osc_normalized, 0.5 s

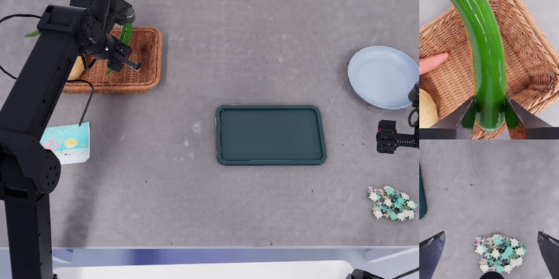R 282 -416 179, 31 -15 -94, -17 -98 10, 88. L 538 192 133, 42 -9 -90, -52 -84 -16, 26. Camera -4 -3 848, 41 -2 -91, -3 -100 1

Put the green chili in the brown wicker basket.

[0.000, 0.000, 0.000, 0.000, 0.000, 0.000, -1.00, 0.082, 0.197, -0.002, 0.116, -0.065, -0.205, 0.62]
